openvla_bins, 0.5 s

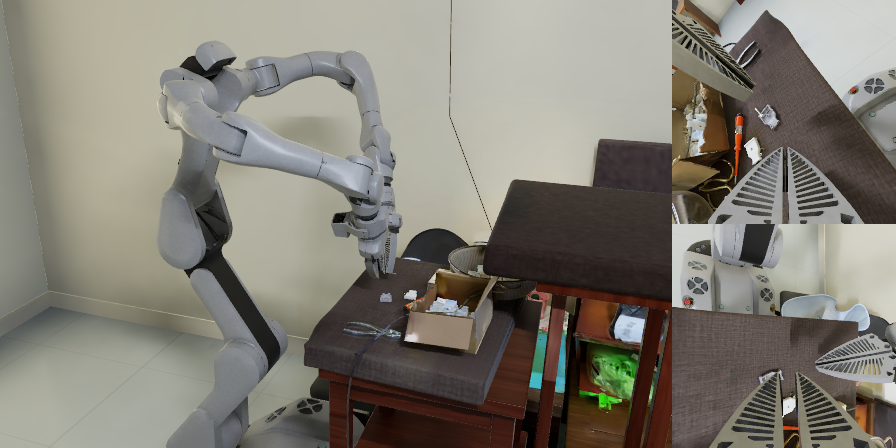R 108 125 1806, 14 64 76, 31 -75 58, 18. L 147 127 1912, 6 95 -30, -57 28 77, 2. Camera 823, 0 -94 -34

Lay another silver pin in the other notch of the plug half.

140 121 150 135 130 126 38 125 123 134 102 194 126 0
